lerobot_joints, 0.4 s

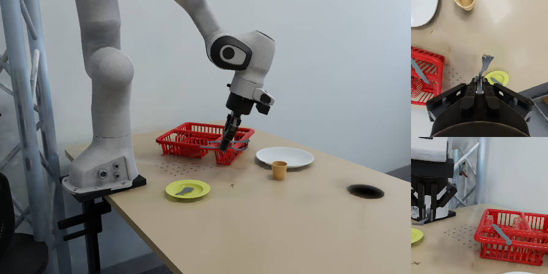R joints -12 -5 -26 -152 -5 128 -40, 262 -202 121, -28 18 -94, -61 -79 3, 11. Camera -446 -1062 480, 57 77 -29, 80 -60 0
{"j1.pos": -11.6, "j2.pos": -5.5, "j3.pos": -25.6, "j4.pos": -152.2, "j5.pos": -4.7, "j6.pos": 127.8, "j7.pos": -40.2, "grip.pos": 13}

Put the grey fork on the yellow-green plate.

{"j1.pos": -18.6, "j2.pos": -15.4, "j3.pos": -30.0, "j4.pos": -160.3, "j5.pos": -12.5, "j6.pos": 128.1, "j7.pos": -42.6, "grip.pos": 0}
